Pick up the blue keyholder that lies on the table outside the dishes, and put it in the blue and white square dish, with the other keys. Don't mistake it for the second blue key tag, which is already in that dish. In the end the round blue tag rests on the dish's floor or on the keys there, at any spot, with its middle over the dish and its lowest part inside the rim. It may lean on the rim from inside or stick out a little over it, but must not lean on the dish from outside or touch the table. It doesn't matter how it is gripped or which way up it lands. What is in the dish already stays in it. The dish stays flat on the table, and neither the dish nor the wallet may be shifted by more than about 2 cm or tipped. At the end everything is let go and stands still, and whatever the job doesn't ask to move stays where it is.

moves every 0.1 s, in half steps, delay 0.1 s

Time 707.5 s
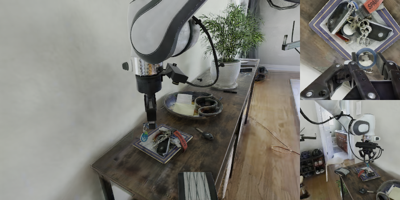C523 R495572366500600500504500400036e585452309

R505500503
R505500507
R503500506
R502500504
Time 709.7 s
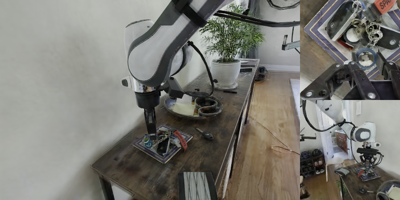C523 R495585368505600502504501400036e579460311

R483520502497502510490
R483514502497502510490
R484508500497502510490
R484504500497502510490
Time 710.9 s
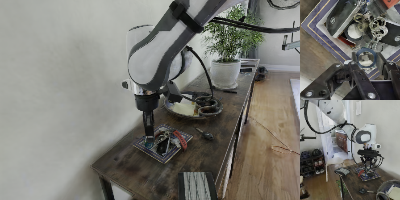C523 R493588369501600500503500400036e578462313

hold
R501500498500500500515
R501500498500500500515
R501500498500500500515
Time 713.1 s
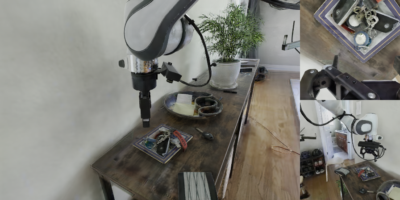C523 R491571369497600499503499400089e584455311

R517494494502500492500
R517494494502500492500
R515494495502500492500
R510492494
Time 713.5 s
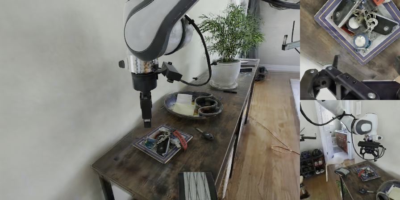C523 R492572369499600500504500400088e584455311

R506492497
R504494498
hold
hold
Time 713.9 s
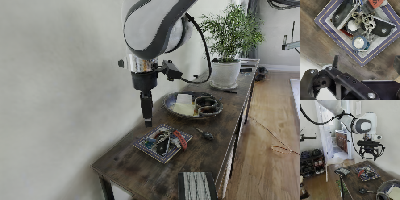C523 R493570369501600501503500400088e584454310

hold
hold
hold
hold
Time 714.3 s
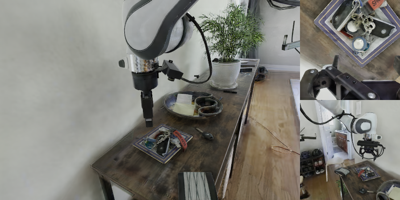C523 R494571368501600500503500400088e584454310

hold
hold
hold
hold
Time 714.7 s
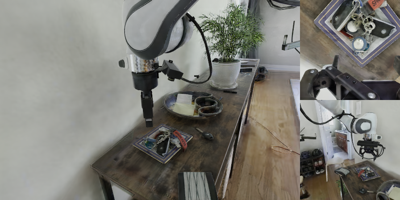C523 R494571368501600500503500400088e584454310

hold
hold
hold
hold
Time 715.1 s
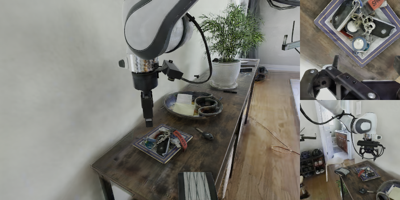C523 R494571368501600500503500400088e584454310

hold
hold
hold
hold
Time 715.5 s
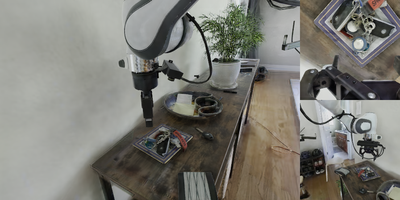C523 R494571368501600500503500400088e584454310

done
